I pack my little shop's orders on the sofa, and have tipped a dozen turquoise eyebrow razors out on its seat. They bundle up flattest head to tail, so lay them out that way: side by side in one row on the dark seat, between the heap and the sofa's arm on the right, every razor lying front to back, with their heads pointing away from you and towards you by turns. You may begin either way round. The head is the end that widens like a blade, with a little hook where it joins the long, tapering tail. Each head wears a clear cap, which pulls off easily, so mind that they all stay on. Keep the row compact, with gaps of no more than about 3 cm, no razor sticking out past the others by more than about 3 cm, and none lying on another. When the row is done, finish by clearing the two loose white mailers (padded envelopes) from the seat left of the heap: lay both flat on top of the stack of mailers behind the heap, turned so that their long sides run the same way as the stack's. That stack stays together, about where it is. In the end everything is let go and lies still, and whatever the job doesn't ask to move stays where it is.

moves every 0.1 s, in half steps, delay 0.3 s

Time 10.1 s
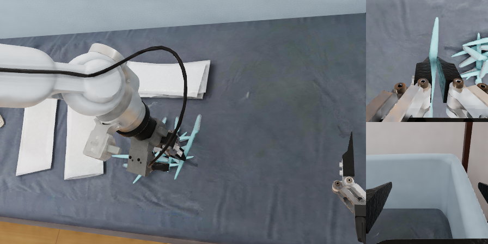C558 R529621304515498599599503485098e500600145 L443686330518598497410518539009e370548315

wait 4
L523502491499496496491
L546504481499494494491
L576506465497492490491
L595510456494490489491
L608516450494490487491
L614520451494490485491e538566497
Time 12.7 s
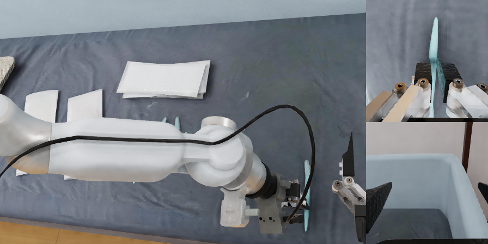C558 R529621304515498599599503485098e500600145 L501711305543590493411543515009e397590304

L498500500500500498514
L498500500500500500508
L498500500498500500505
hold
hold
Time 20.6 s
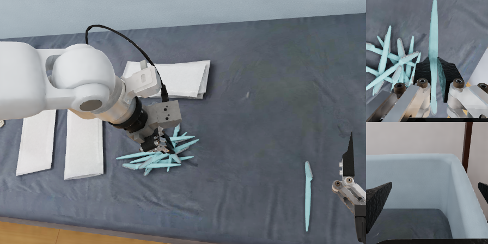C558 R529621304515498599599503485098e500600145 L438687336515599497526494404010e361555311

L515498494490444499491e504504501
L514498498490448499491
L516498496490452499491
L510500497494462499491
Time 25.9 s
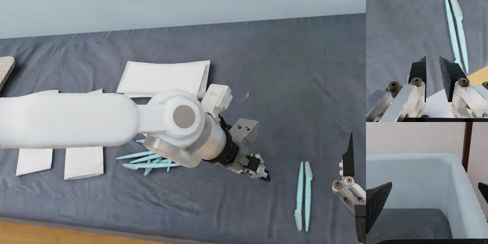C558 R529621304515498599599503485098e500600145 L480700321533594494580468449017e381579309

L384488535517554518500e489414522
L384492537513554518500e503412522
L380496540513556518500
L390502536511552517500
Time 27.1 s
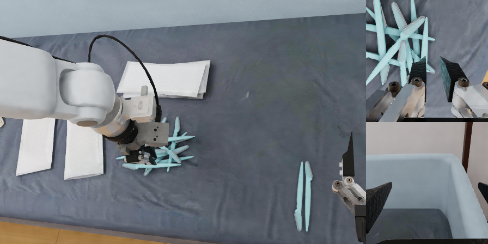C558 R529621304515498599599503485098e500600145 L421699337501600499497499400017e378546317

L499498506
L499498506
L499498504
hold
hold
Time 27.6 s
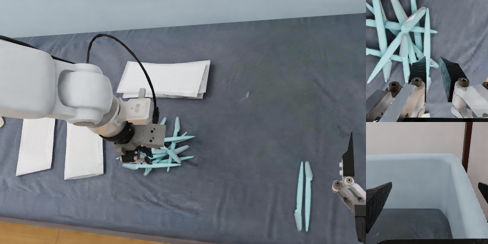C558 R529621304515498599599503485098e500600145 L420699337500600500493500400017e379546317

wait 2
L488518502500500500506
L476536503500500500506
L476550499498498502505
L484552498
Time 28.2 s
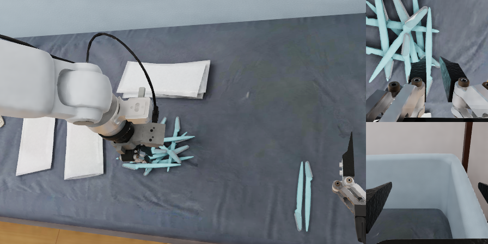C558 R529621304515498599599503485098e500600145 L419699338500600500493500400017e379546317

L495542497
L499532496
L501516496
L501506496
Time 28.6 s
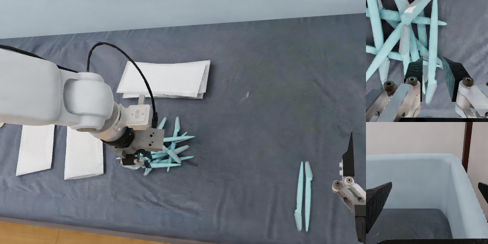C558 R529621304515498599599503485098e500600145 L416707339499600500494500400023e380552317

L501502496
L501502496
L501502496
L502502498
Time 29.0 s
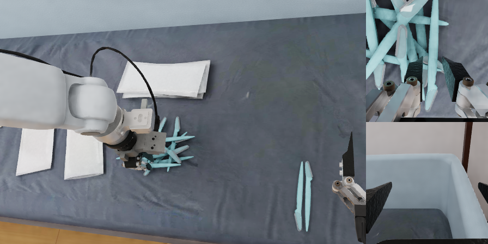C558 R529621304515498599599503485098e500600145 L415710339499600500494500400023e381555317

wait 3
L502502500500500500477
L502502500500500500477
L500502500500500500487
L500500500500500500490
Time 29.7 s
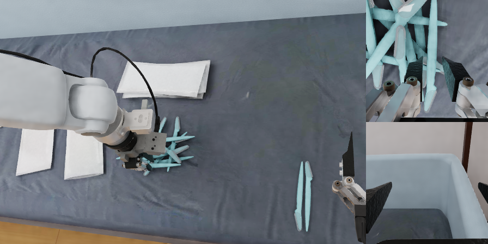C558 R529621304515498599599503485098e500600145 L416711339499600500494500400018e381555317

L502478500500504498490
L504458499500506498490
L514436500502520498490
L524426497500536498490
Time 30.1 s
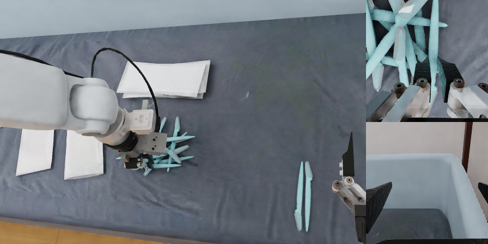C558 R529621304515498599599503485098e500600145 L416710338499600500493500400010e381554317

L537432493499548496490
L544442496501554494490e508452501
L543456490501556494490e506468499
L547464491501554494490
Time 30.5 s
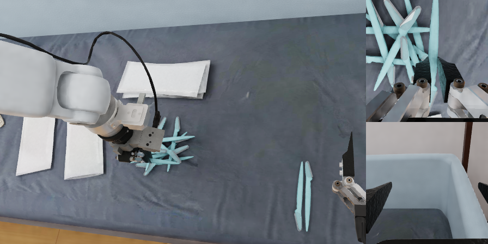C558 R529621304515498599599503485098e500600145 L420698338501600500474500403010e381544317

L547472491501556494490
L546478493501558494490e516488500
L539484492503556495490e506498501
L548486493503554493490
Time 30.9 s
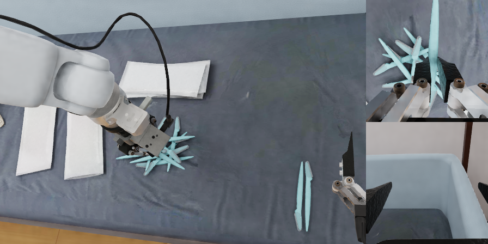C558 R529621304515498599599503485098e500600145 L428691336505600499442502419010e384537318

L547490489503554493490
L546490495505554493490e508504501
L532494497503542495490e490514501
L528498496501528494490
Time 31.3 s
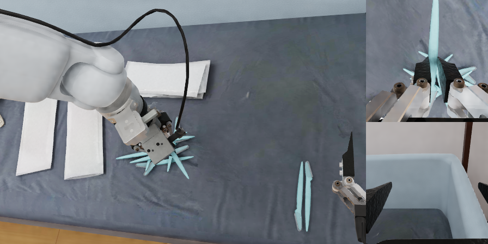C558 R529621304515498599599503485098e500600145 L438687334509600498411507455010e388535318

L512500498502514498490
hold
Le492504499
Le492504499
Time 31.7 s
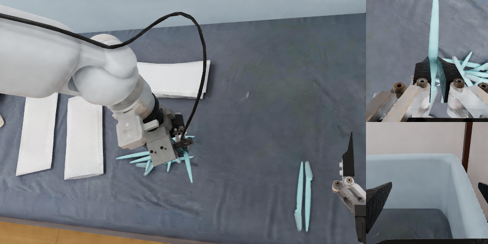C558 R529621304515498599599503485098e500600145 L444686334512599497402511481010e389536318

hold
hold
hold
L519502491500502498490
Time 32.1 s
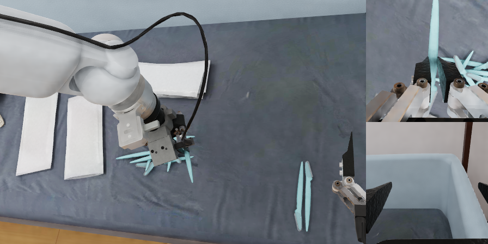C558 R529621304515498599599503485098e500600145 L445686334512599497402511483010e389537318

L540504484499506494490
L567508472499512492490e502536502
L580512466501516490490e504548501
L597518460500516488490
L603522459500516488490
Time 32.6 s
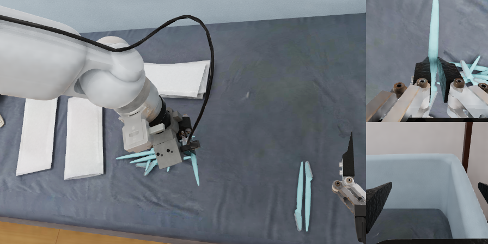C558 R529621304515498599599503485098e500600145 L450687331514599497402513486010e391539318

L609530456500518488490e530572496
L603536459500518488490e521588491
L593544458498514488490
L584546466501514490490
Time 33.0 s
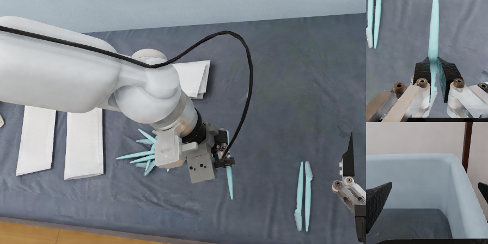C558 R529621304515498599599503485098e500600145 L466690324521598495402520495010e395546318

L565550474501510492490e523578478
L549554479501508494490e508586475
L528554486
L515548494
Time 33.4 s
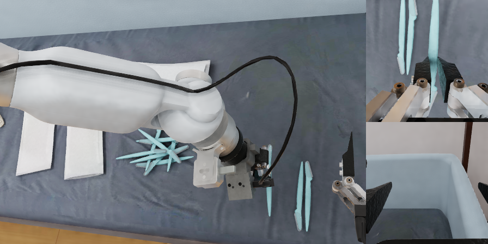C558 R529621304515498599599503485098e500600145 L486699316528596493405528509010e403562316

L508536501e495550480
L500530502e485548482
L500516500
L499506504
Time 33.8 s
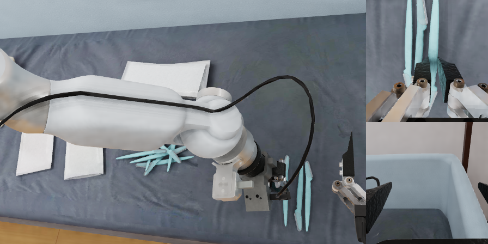C558 R529621304515498599599503485098e500600145 L492709314530595492405530512010e405575312

L499500504
hold
hold
hold
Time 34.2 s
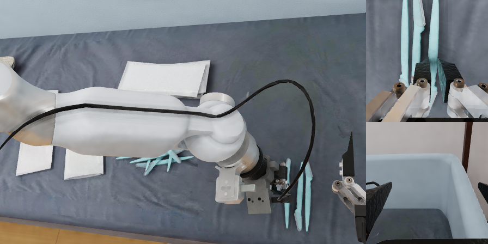C558 R529621304515498599599503485098e500600145 L492712313530595492405531511010e404580310

hold
hold
L500500500500500500514
L500500500500500500507
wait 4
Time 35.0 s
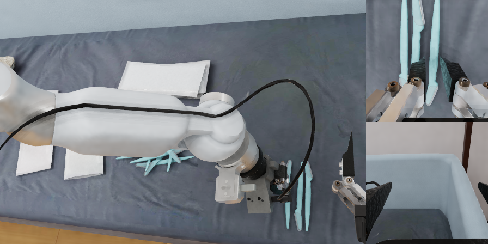C558 R529621304515498599599503485098e500600145 L492712314530595492405531511018e403580310

L492480503500496500500
L485460506498492502500
L458446520495476505500
L436444530491462509500e412488507
L409456540490452512500e398498497
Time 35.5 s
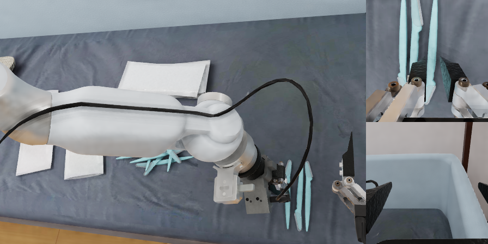C558 R529621304515498599599503485098e500600145 L491711314530595492405530510017e402580310

L407464540487446510500
L399476541490444514500
L401480545492444513500
L401486545492444511500e424500481
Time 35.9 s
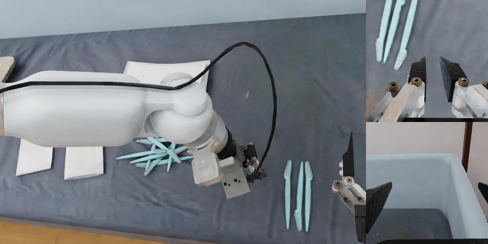C558 R529621304515498599599503485098e500600145 L475700320524597494405522479017e386576311

L398490547494442513500e428504478
L399494541494442511500
L401496539495444511500
L397500543496442513500
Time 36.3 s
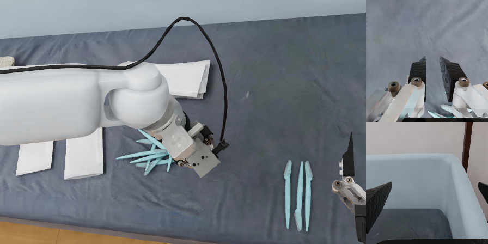C558 R529621304515498599599503485098e500600145 L454697330516599496420511441017e371575309

L399504543498442512500
L403506544499446510500
L409508540499448508500
L422510534501456508500
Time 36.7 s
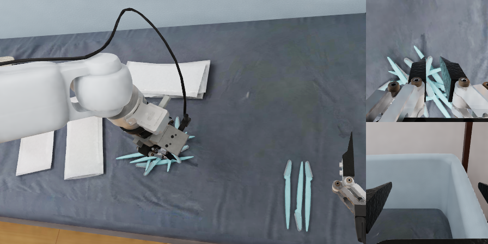C558 R529621304515498599599503485098e500600145 L436697337509600498447503416017e360575305

L432512530501462508500
L449512522501470506500
L458510520501476504500
L479506509500488502500
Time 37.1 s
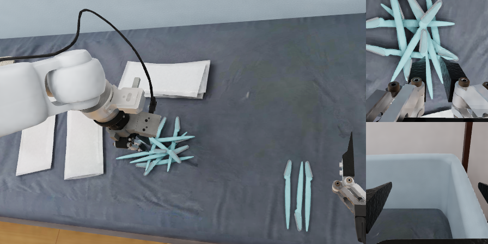C558 R529621304515498599599503485098e500600145 L416698345502600500484500401017e353576301

L493502505
hold
hold
L486518504500500500506
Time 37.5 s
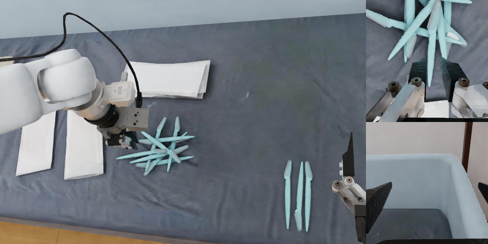C558 R529621304515498599599503485098e500600145 L410700348499600500497500400017e351577299

L475536506500502500506
L474548504
L484550500
L494542499
L496532499
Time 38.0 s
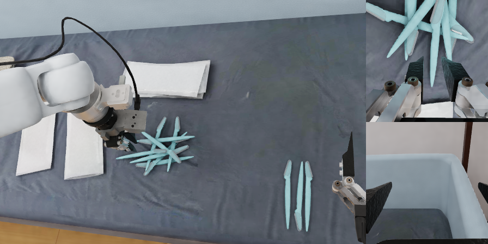C558 R529621304515498599599503485098e500600145 L407703349500600500496500400022e351578299

L500516500
L502506500
hold
hold
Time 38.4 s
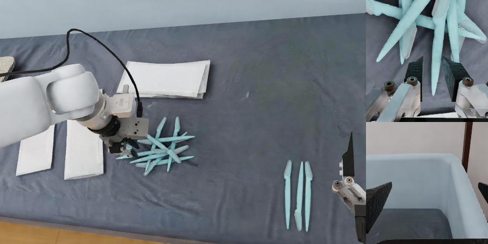C558 R529621304515498599599503485098e500600145 L405711349500600500496500400022e354582298

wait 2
L500502500500500500477
L500502500500500500477
L500502500500500500487
L500500498500500500490
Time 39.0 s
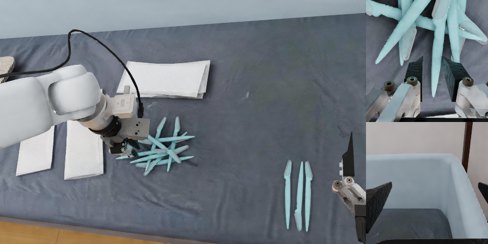C558 R529621304515498599599503485098e500600145 L405712349499600500496500400018e354583298

L504480497500504500490
L508458497500506500490
L524432501502520498490
L538420498502534498490
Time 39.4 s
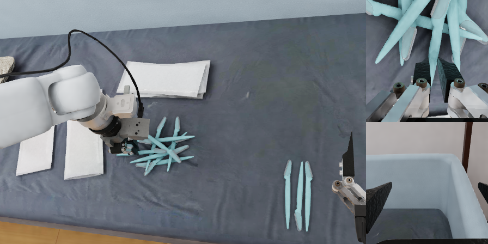C558 R529621304515498599599503485098e500600145 L405712349499600500496500400011e354582298

L557426492503548495490
L565438491503556495490
L566452484504558497490
L571460488504558497490
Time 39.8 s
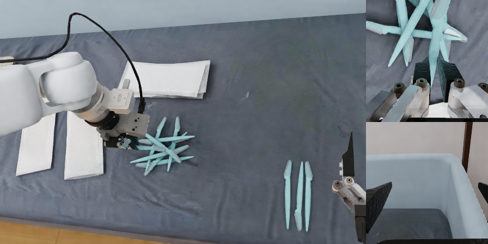C558 R529621304515498599599503485098e500600145 L409701348500600500482500402011e352576300

L572468483504558497490
L571474488504558497490
L571480486504558499490
L569482488506558499490
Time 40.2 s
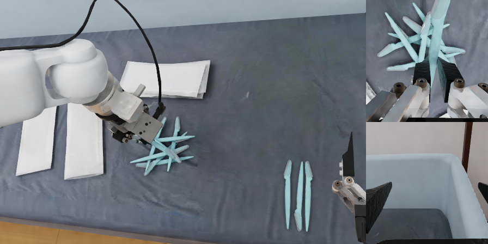C558 R529621304515498599599503485098e500600145 L423692345503600502444503417011e355569305

L568486484506556497490
L565488487506554497490e539498515
L553492490504544499490e532502512
L543494492504532499490
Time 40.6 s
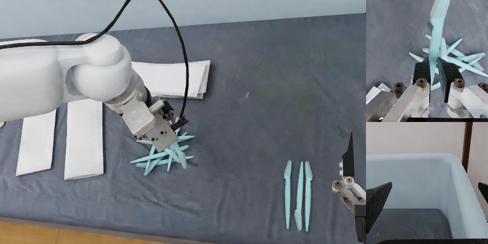C558 R529621304515498599599503485098e500600145 L436688342505600504415506448011e363565309

L522496499502516500490
L506496501
L499496504
L499498504
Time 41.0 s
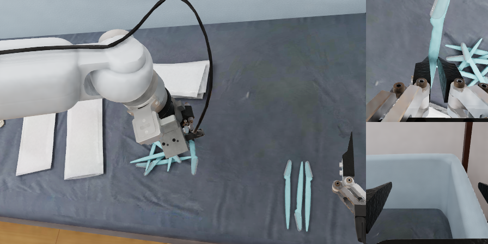C558 R529621304515498599599503485098e500600145 L448687340508600505402509480011e369565312

L498498502
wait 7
L521502489502504500490
L541504476504506497490
L570512455503512493490
L587520445503516493490
L600530435505520493490
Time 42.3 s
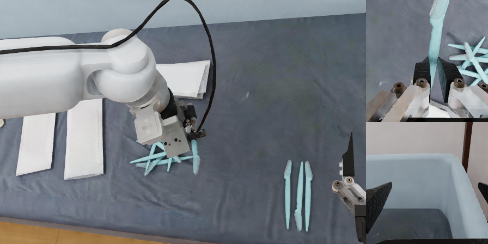C558 R529621304515498599599503485098e500600145 L450686339508599506402509482011e371565312

L605536432505520493490
L597548433505518493490e562562485
L591554442505516493490e559570477
L571560449501512496490
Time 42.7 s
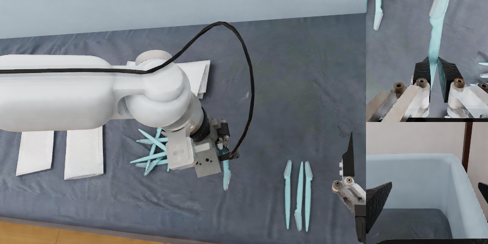C558 R529621304515498599599503485098e500600145 L467690330513599509401514493011e381570313

L559560461501510496490
L533560477502506498490
L516558484e520550471
L505546493e508546473
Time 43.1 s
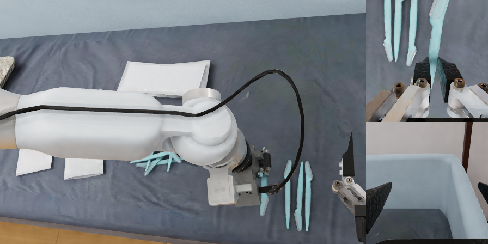C558 R529621304515498599599503485098e500600145 L482699320518598510402518503011e391580310

L505536493
L504518497
L504506497
L504502497
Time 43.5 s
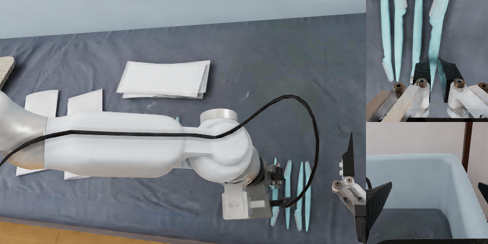C558 R529621304515498599599503485098e500600145 L486711318519598511402518506011e396589305

L504502497
L504502497
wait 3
L500500500500500500514
L500500500500500500506
hold
hold
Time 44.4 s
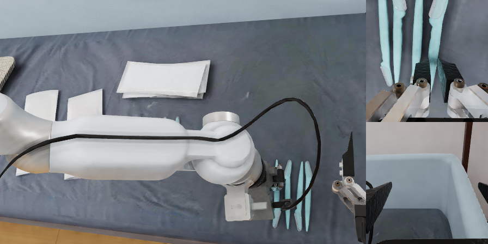C558 R529621304515498599599503485098e500600145 L487712317519598511402519506011e397590304

hold
hold
hold
L496478499502506500500
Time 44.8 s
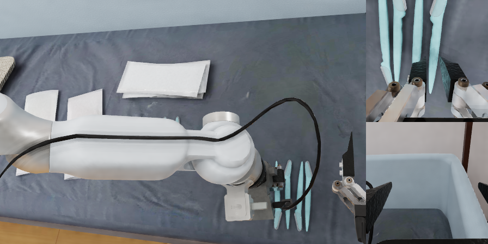C558 R529621304515498599599503485098e500600145 L487712317519598511402519506016e397590305

L490458497502510502500
L467446511505526505500
L451448521505542507500e455456523
L434458534508550511500e451454521
L432466536508554511500
L432474536507556509500
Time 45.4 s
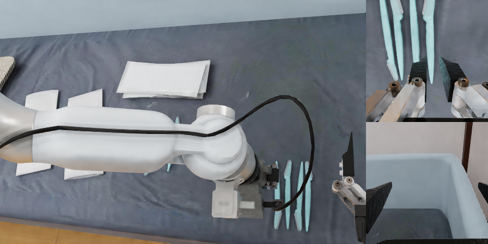C558 R529621304515498599599503485098e500600145 L483704317518598510404516521016e393585308

L431478540507556509500
L429484539508556511500
L431486540508556511500
L429488539505556509500
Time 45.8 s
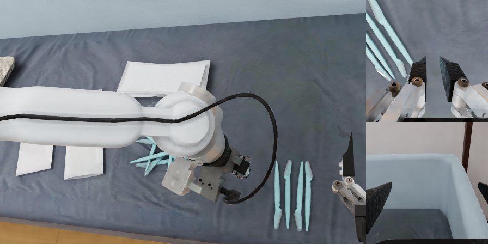C558 R529621304515498599599503485098e500600145 L472699323516598508416509554016e386576312

L429490541503556510500
L427492541503554510500e517420518
L428492545505554509500e529418516
L426492549506558511500
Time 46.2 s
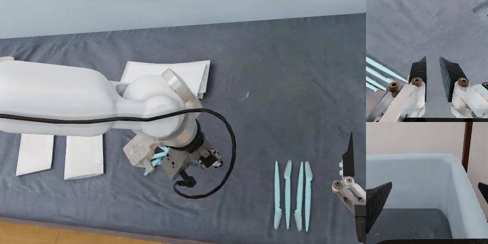C558 R529621304515498599599503485098e500600145 L458696330512599505451501587016e382563315

L430496545503556510500
L432498544503556510500
L430498545503556510500
L432500544503556508500
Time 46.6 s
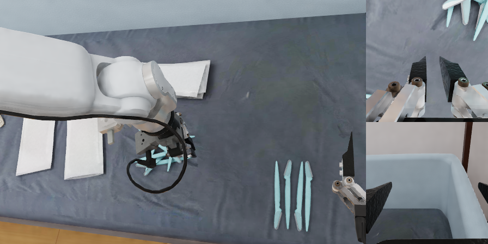C558 R529621304515498599599503485098e500600145 L446695337509600503486498599016e386551318

L431502542501556508500e494490499
L433506540501554508500e488502500
L439508537499550504500
L445510526499540504500
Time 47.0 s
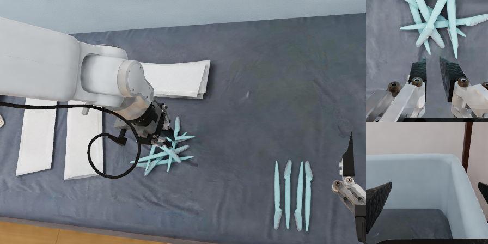C558 R529621304515498599599503485098e500600145 L433696344505600501529497596016e389544318

L455510525501530504500
L479506511498516502500e488512500
L493502505e486510498
hold
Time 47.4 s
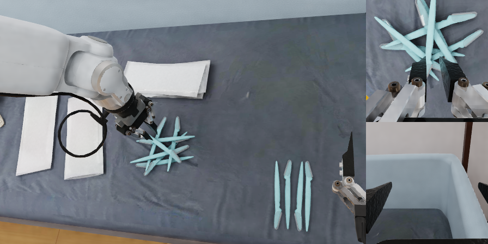C558 R529621304515498599599503485098e500600145 L421697352501600500564499577016e388544318

hold
L496500501
L496500501
hold
